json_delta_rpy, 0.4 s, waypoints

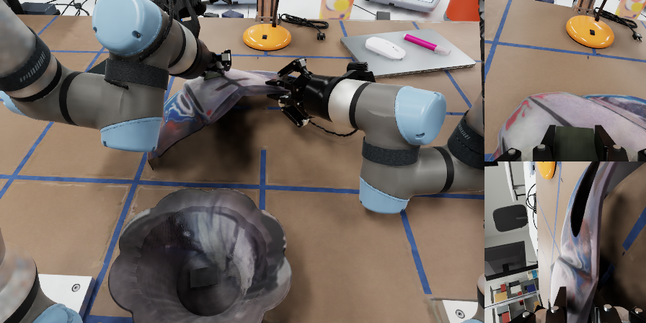R 507 -15 87, 67 66 -34, -33 -15 -93, 22. L 538 114 106, 73 -21 -65, -8 -97 22, 38. Camera -68 11 481, 68 5 -73, 6 -100 -1

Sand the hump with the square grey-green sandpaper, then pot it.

{"right": {"position": {"x": -1.0, "y": -0.6, "z": -1.9}, "rotation": {"roll": -0.1, "pitch": 0.4, "yaw": -0.1}, "grip": 0.00}, "left": {"position": {"x": -13.3, "y": 18.1, "z": -4.2}, "rotation": {"roll": -3.8, "pitch": -2.8, "yaw": -0.6}, "grip": 0.00}}
